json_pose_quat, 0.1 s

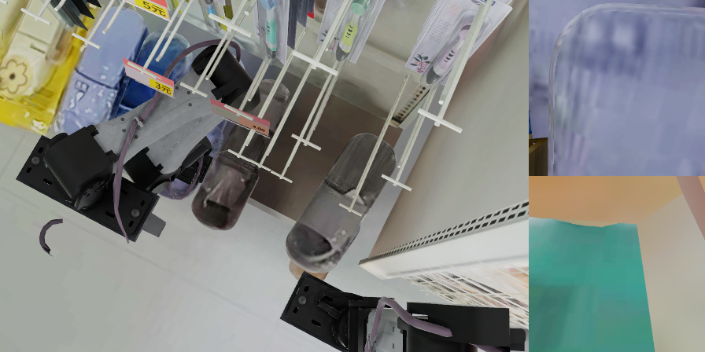R 267 -514 797, 83 -2 -56, -4 -100 -2, 94. L 167 202 149, 41 9 -91, 3 -100 -9, 77. Camera -11 -84 1477, 16 8 -98, 46 -89 0
{"right": {"position": [0.267, -0.514, 0.797], "rotation": [0.001, -0.883, 0.025, -0.468], "gripper": 0.094}, "left": {"position": [0.167, 0.202, 0.149], "rotation": [0.046, -0.976, -0.008, -0.211], "gripper": 0.077}}

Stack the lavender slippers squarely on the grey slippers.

{"left": {"position": [0.168, 0.191, 0.194], "rotation": [0.059, -0.972, -0.031, -0.227], "gripper": 0.065}}
